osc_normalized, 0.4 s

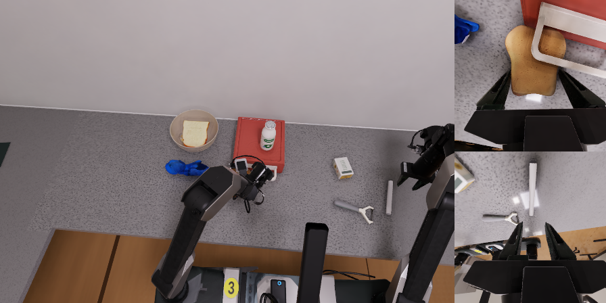R 353 -420 131, -14 3 -99, -26 -97 0, 42. L 357 138 21, 49 11 -86, 23 -97 0, 95. Camera -102 147 1002, 53 5 -85, 8 -100 -1

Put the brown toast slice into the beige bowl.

[0.000, 0.000, 0.000, 0.000, 0.000, 0.000, 0.12, 0.004, 0.001, -0.004, -0.011, -0.006, -0.002, -0.44]
